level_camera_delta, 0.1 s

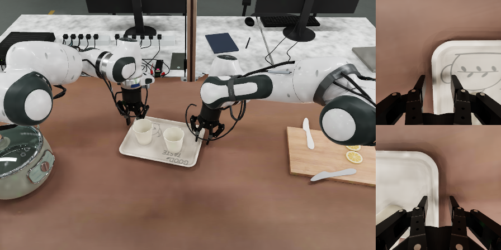R 59 851 770, -20 96 -18, 96 16 -24, 40. L -225 846 859, -4 98 -20, 97 -1 -24, 40. Camera 874, 0 71 71, 100 0 0

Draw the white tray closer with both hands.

R495507503503500500501 L498511503500500500501
